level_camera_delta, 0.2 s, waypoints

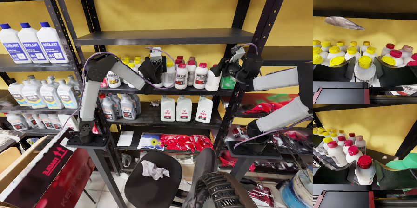R 341 301 754, -39 -11 91, 92 2 39, 61. L -5 287 822, 6 -30 95, 100 -3 -7, 64. Camera 443, -2 59 81, 100 3 0

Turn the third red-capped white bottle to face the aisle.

R496489499507496500499 L500504501500499502495
